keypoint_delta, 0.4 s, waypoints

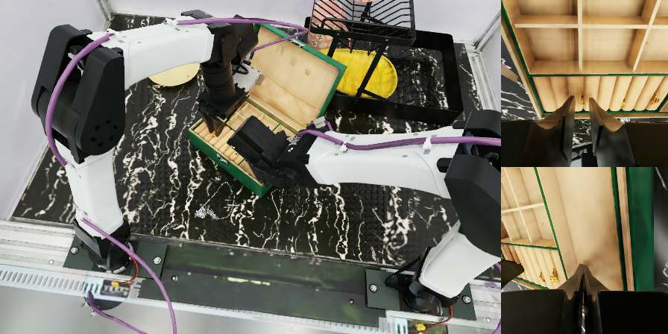R 11 626 357, -5 77 64, 48 58 -66, 0. L -80 608 433, 5 100 4, 76 -1 -65, 15. Camera 679, 0 88 48, 100 0 0

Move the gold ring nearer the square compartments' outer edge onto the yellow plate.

R501505499502504496503503496 L497501497493500501500499495
